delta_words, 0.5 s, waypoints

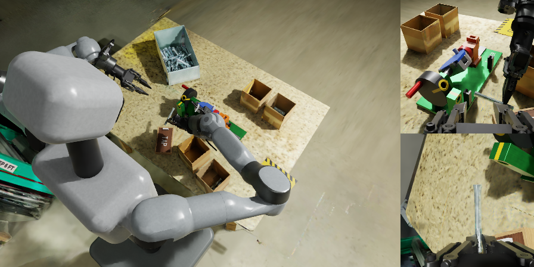R -146 1037 700, -66 59 47, 64 77 -7, 9. L -229 916 782, 78 59 -19, -24 0 -97, 39. Camera 1143, 0 85 52, 100 0 0

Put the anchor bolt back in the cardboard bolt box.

R right 46 up 33 near 49 tipaway 20 ccw 28 tipright 20 close 8 L right 0 open 1
